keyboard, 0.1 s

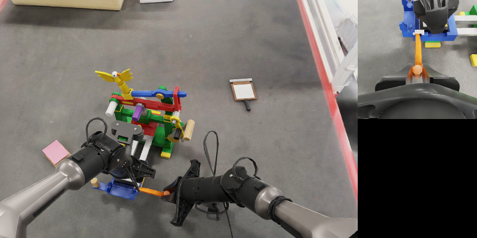R -28 720 255, -72 67 19, 26 0 97, 15. L -133 721 320, 5 97 24, -96 -2 27, 60. Camera 795, 0 83 56, 100 0 0

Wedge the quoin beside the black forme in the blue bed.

R> x15 L> s1 x41
